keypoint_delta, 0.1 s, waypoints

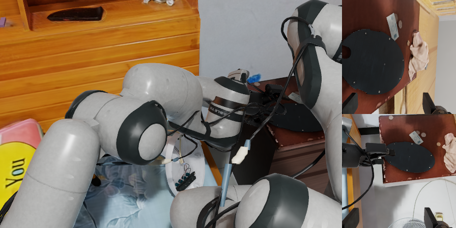R 379 587 748, 6 93 37, 99 -11 13, 89. L 354 830 907, 85 45 26, 43 -89 14, 89. Camera 915, 0 68 73, 100 0 0

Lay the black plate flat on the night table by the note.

R500500500499500499499500500 L490432494500513503484514498
